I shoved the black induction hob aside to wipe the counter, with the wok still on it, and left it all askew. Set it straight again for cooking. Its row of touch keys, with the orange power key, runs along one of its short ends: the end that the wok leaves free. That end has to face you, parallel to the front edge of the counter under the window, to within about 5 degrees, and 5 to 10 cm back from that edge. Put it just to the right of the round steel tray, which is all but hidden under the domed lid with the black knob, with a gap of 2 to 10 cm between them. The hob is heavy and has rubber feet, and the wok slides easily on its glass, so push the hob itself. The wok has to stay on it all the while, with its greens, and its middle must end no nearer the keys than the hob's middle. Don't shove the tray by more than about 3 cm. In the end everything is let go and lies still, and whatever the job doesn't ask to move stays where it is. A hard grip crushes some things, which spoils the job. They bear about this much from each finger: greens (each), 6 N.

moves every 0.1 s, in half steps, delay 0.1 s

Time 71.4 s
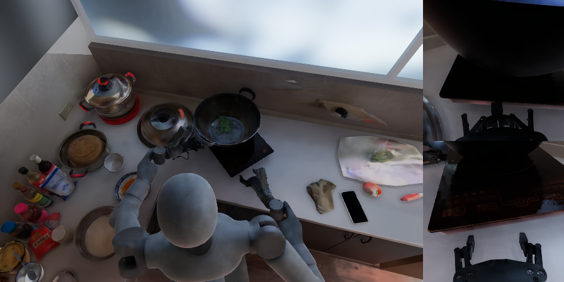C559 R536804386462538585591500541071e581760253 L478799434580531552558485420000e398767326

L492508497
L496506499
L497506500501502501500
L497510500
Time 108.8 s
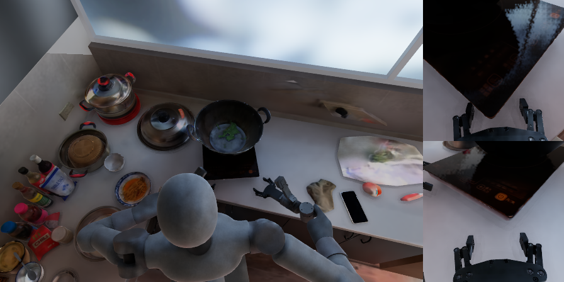C559 R550803370434536566571500571072e598735259 L486805377557556560573500432071e376764305

L511494503501498499500
L507494504
L506494503
L504494504
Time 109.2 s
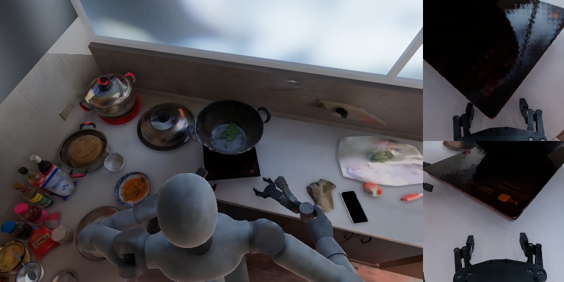C559 R550803370434536566571500571072e598735259 L487805376556556561574499432071e377765306

L504494504
L504494504
L504494504
L504494504
L504494504
L504494504
L504494504
L503494503
L503494503
L504494504
L504494504
L501494504
L500494506
L500494506
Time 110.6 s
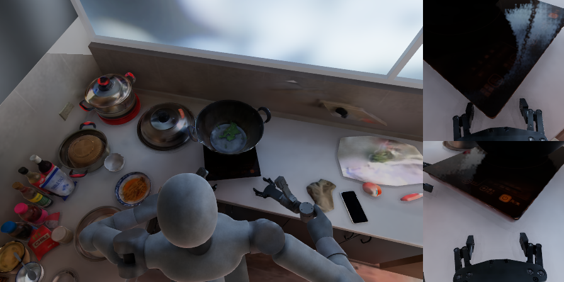C559 R550803370434536566571500571072e598736260 L488805376557556560574499432071e377765306

R496504510500494500500 L493490499
R490510518500490500500 L487488490
R487510524501490501500 L483496483501502501500
R492506520 L475512480
R496504516 L466518483494502506500
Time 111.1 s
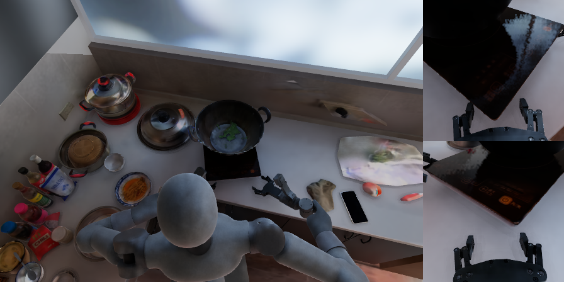C559 R549805373431536562567500574072e600737265 L487798376559551563573500432071e375763304

R496504513 L460518486494502506500
R497504514 L459518487494502506500
R497504514 L459518487494500506500
R499502510 L466522489494500506500
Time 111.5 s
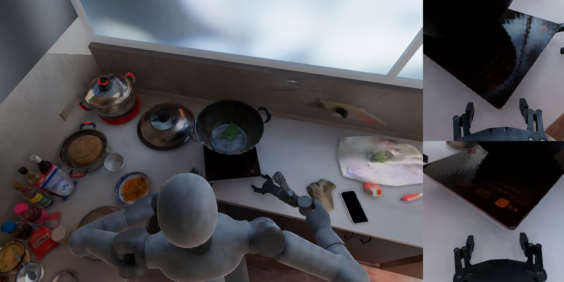C559 R548806376430536562567500575072e601738268 L482795374560550562572500430071e370759301

R497502506 L467524493494500506500
R496502504 L462522499494500506500
R494502503 L459518501494500506500
R494502503 L459518501494500506500
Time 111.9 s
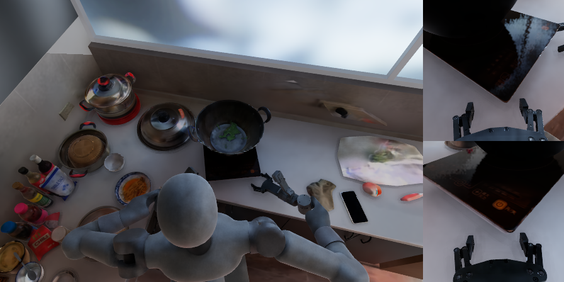C559 R548806377430536562567500575072e601739269 L478794374561550561571499429071e366755299

R494504503 L458518500494500506500
R494504503 L458520500493500507500
R494502503 L458518500493500507500
R496502501 L469522497494500506500
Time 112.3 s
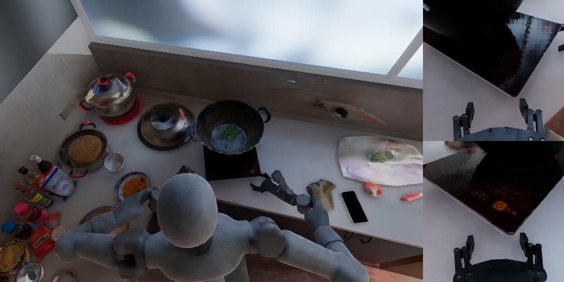C559 R547807378430535562567500574072e601739270 L473791376562550560570500428071e363750296

R494502500 L467522499494498506500
R493502499 L463522500494500506500
R493500499 L458518503494500506500
R493500499 L455520503494498506500
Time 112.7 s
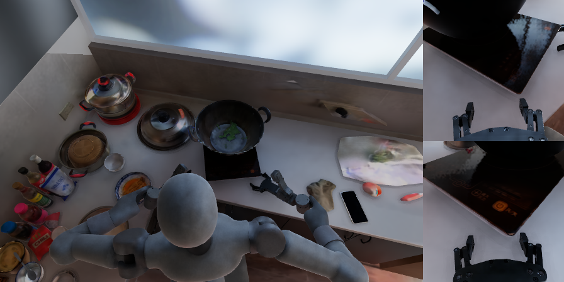C559 R546807378430536562567500574072e601739270 L469789376564549560568500427071e361747294

R494500497 L453520504494498506500
R493500499 L453520504493498507500
R493500499 L453520504493498507500
R494500497 L465524501493498504500
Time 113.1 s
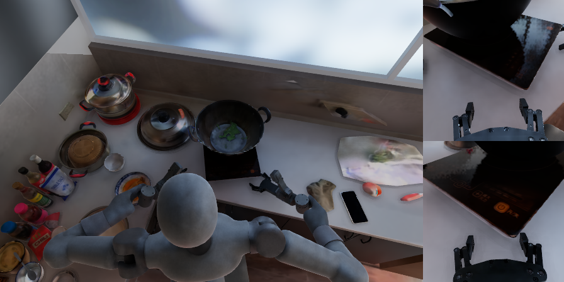C559 R546807378430536562567500574072e601739270 L464787377564549559567501426071e359743291

R496500499 L463524503493498504500
R496500499 L459522501493498504500
R496500499 L452518506494496506500
R493498499 L453518504494498506500
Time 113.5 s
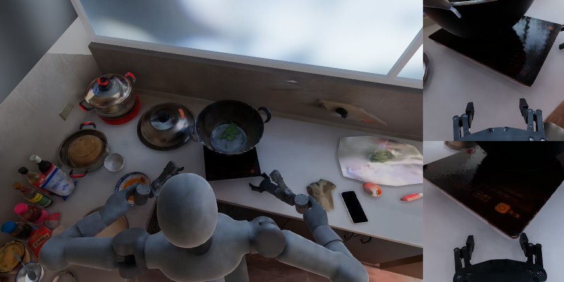C559 R545807378430536562567500574072e601739270 L460786378565548559567501425071e357739289

R494498500 L455518506493498504500
R494498500 L452520506493498504500
R493496499 L452518506493498504500
R493498499 L462522504493496507500
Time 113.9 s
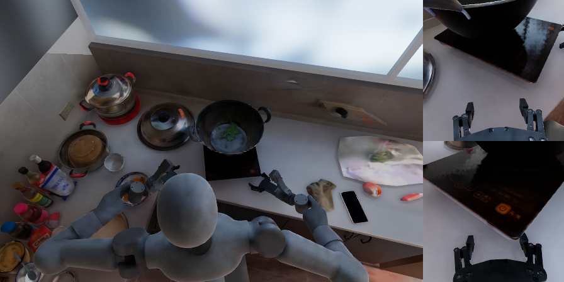C559 R545807378431536562567500574072e601739270 L455783379567548557565501424071e356736286

R493496499 L463520503494496506500
R493494499 L459518501493498504500
R492492500 L452518506493496504500
R492492500 L451516507493496504500
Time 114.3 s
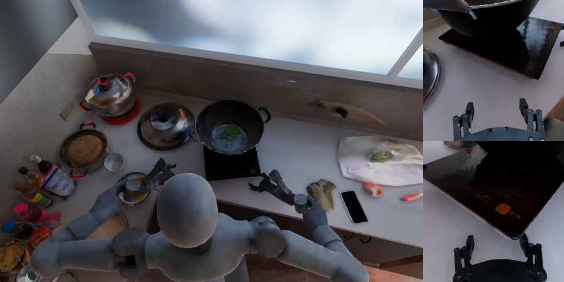C559 R545807379431536563567500574072e601739270 L451782380567548557564501423071e355733284

R492490500 L452518506493496504500
R490488501 L452516506493496504500
R490488501 L460520503492496503500
R489486503 L459518504494496503500
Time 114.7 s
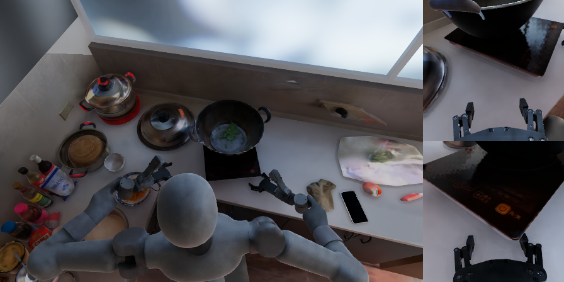C559 R545807379431537563567501574072e601739270 L445780382567548556564501423071e355731282

R489482503 L456516504494498503500
R487480504 L451516507493496504500
R486478506 L455518506493496504500
R484474504 L467522501493496504500
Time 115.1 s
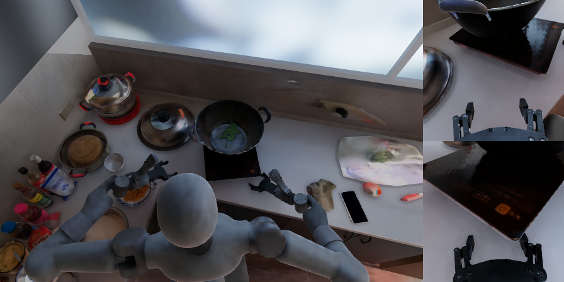C559 R545807378432538562568501574072e601739270 L441778383568547556562502422071e355729281

R483468506 L475524500493494504500
R484466507506498503500 L479526499492494503500
R486464508506498503500 L480526497492496503500
R484464507507498504500 L480526497492496503500
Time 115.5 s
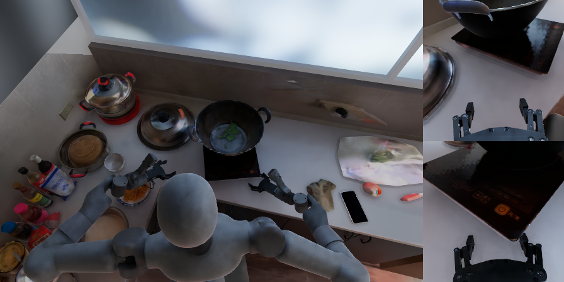C559 R545806378432540562568502574072e601738269 L440778383568547556563502422071e354728281

R483466506507500504500 L480526497493496504500
R479468504508500503500 L486518497494496503500
R476470501508500503500 L492512497
R469472497507504504500 L496508499
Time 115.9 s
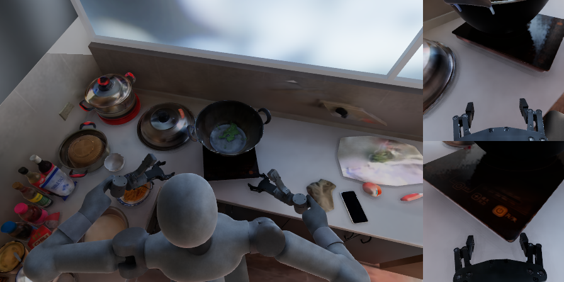C559 R544805377433540563569501573072e601737267 L438780383567549556564501423071e354728280

R463472494507506504500 L497504500
R463472494507502504500
R462472493507502504500
R459472490507504504500e486510475
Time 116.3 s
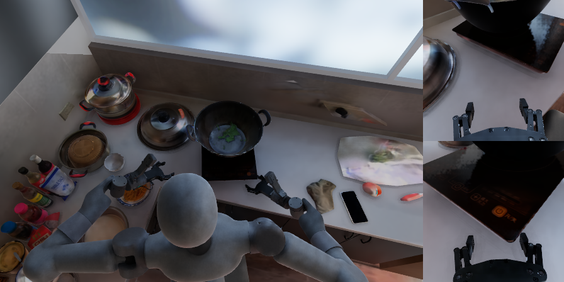C559 R541805375437540566573501569072e599738263 L437781383566550556564500423071e354728280

R453470487508504506500e484510473
R460470492508502506500
R462472493507502504500
R460472494507504504500
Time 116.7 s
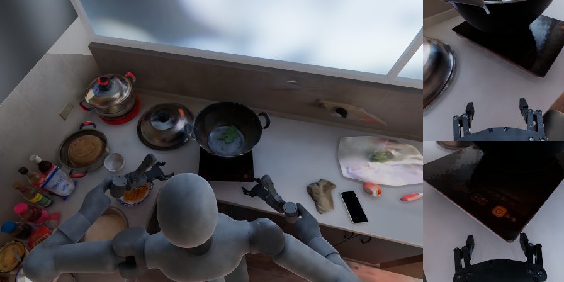C559 R536805372440540570576500565072e597739259 L437781383566550556564500423071e354728280

R455472492506504506500
R459472493506502506500
R458472494506502506500
R455472497507504504500
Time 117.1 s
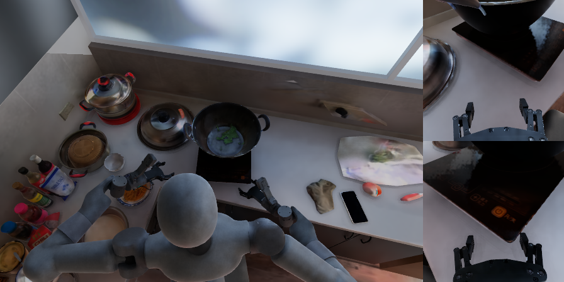C559 R532805370444540573580500561072e595739256 L437781383566550556564500423071e354728280

R449470494507502504500
R452470494506500506500
R453470499506500506500
R455470503507502504500
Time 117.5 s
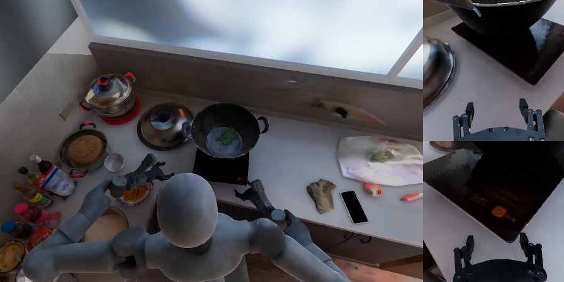C559 R527805368448540576582500557072e593741254 L437781383566550556564500423071e354728280

R448470499507502504500
R453468499507502507500
R460468503507500507500
R467470507507500504500
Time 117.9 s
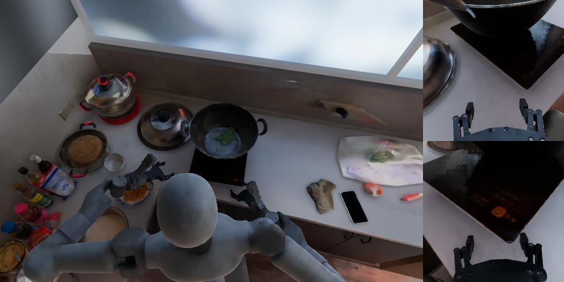C559 R522805367451540578585500553072e592743253 L437781383566550556564500423071e354728280

R473474507507498504500
R477480506508496506500
R482486504507496504500
R486492503506498503500
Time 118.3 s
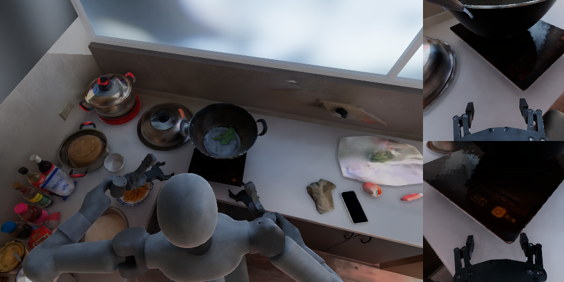C559 R520806367452539579585500552072e591745253 L437781383566550556564500423071e354728280

R492496500506498503500
R494500497504496504500
R500502494
R506504492
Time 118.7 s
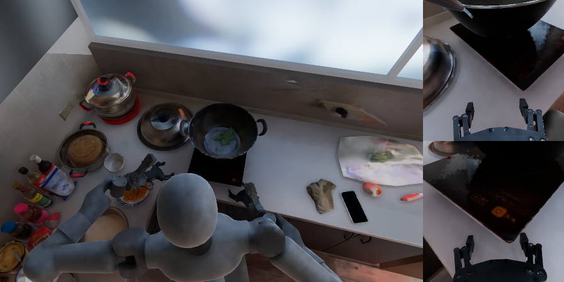C559 R520806367451536579585499553072e591745253 L437781383566550556564500423071e354728280

R514500489
R523498489
R525494489
R524492487500498500500
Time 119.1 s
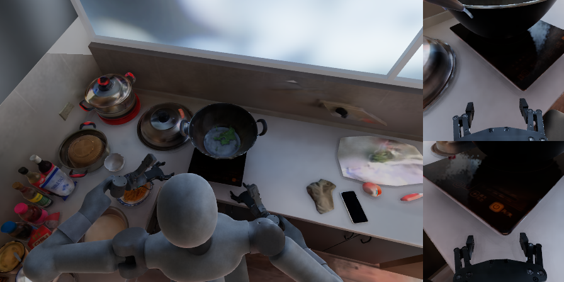C559 R522806366450535579584500554072e591743252 L437781383566550556564500423071e354728280

R521490487
R524490487499496499500
R524486487
R523486489500496500500e493478482
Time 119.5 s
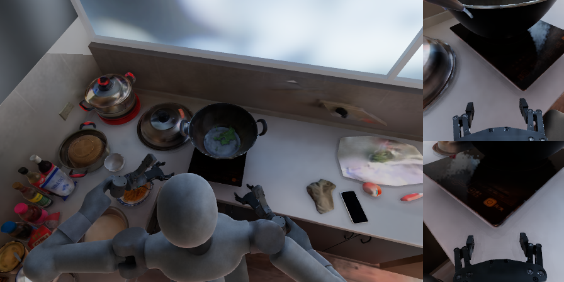C559 R528803363448536578583500556072e592737250 L437781383566550556564500423071e354728280

R521486487500494500500e489484477
R520492494
R521492496500498500500
R523488494500496500500
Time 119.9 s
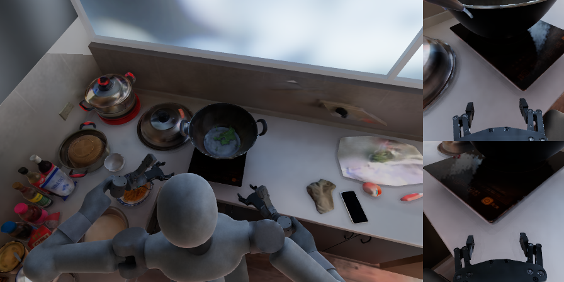C559 R531801361445536576581500559072e591734247 L437781383566550556564500423071e354728280

R527486493500496500500e482496476
R527486493500496500500e475504472
R531486497500498500500
R518490499
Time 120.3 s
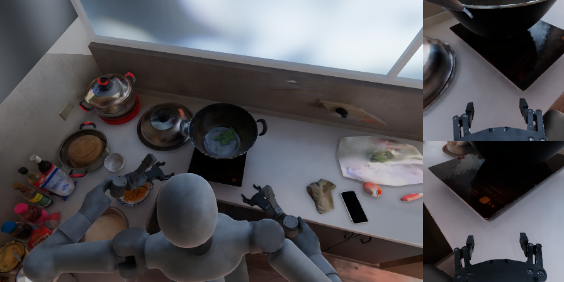C559 R535798360442536573579500562072e588733243 L437781383566550556564500423071e354728280

R517492497501498499500e479512482
R517488497500496500500e475518477
R523486503
R520486503503498500500
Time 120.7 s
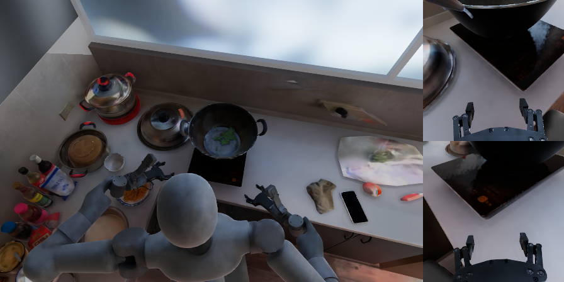C559 R539796359440536572577500564072e585734241 L437781383566550556564500423071e354728280

R518490499
R516492499500498500500e477520486
R513492499e473528484
R516490504501500499500
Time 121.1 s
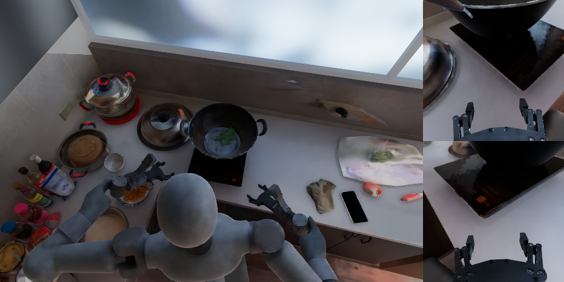C559 R541794358439536570576500566072e583735239 L437781383566550556564500423071e354728280

R513492501
R511494500e486516494
R510496499500498500500e482522493
R511492503
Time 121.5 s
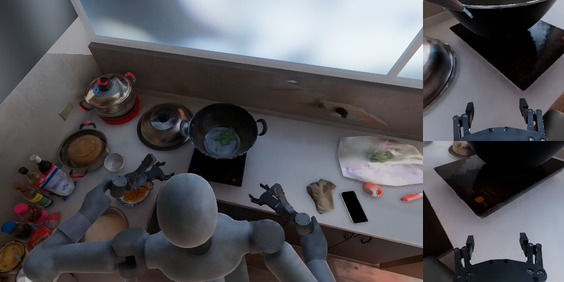C559 R543793358438536570575500566072e581737238 L437781383566550556564500423071e354728280

R508494503
R507496501
R507496501e487514496
R508496500e484518496
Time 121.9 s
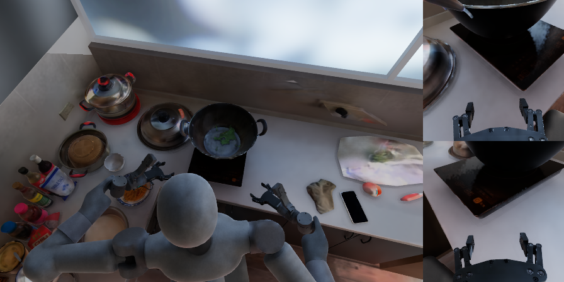C559 R544792358438536570574500567072e579739237 L437781383566550556564500423071e354728280

R508494503
R507496501500500500500
R507496501
R508496500
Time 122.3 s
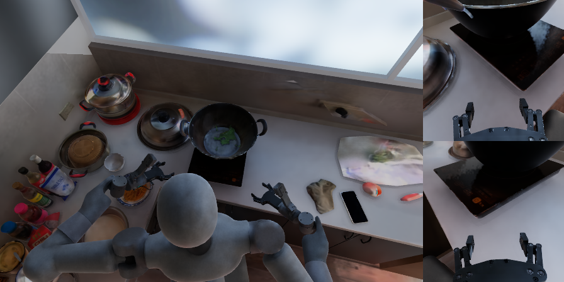C559 R546791358438536570575500567072e578740237 L437781383566550556564500423071e354728280

R506496500e492514500
R506496500500498500500e490516499
R507494501
R507496501
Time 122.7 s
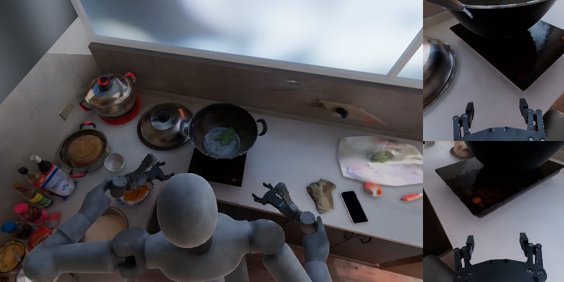C559 R546791358437536569574500568072e577742236 L437781383566550556564500423071e354728280

hold
hold
hold
hold
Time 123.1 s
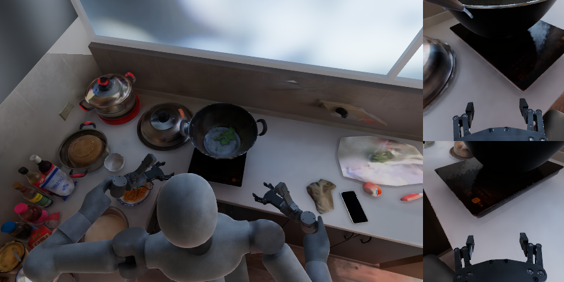C559 R547790358437536569574500568072e577742237 L437781383566550556564500423071e354728280

hold
hold
hold
hold
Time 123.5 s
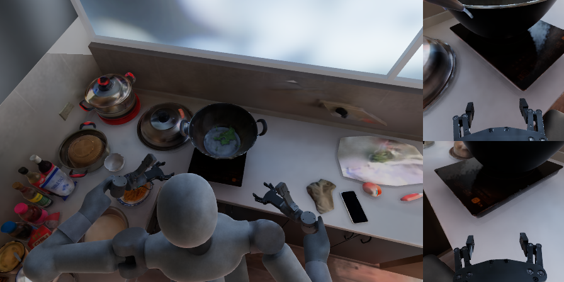C559 R547790358437536569574500567072e577742236 L437781383566550556564500423071e354728280

hold
hold
hold
hold
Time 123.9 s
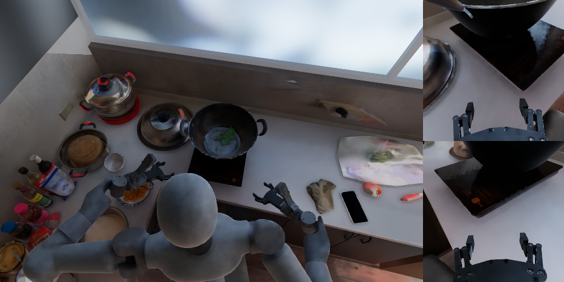C559 R547790358437536569574500567072e577742236 L437781383566550556564500423071e354728280

hold
hold
hold
hold
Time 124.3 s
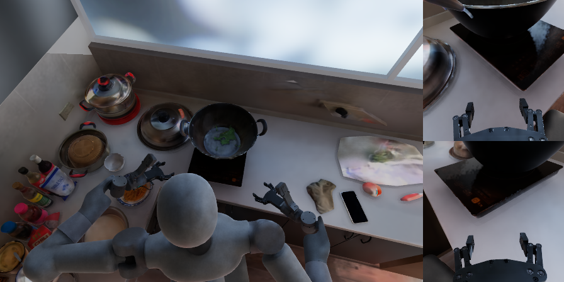C559 R547790358437536569574500567072e577742236 L437781383566550556564500423071e354728280

done
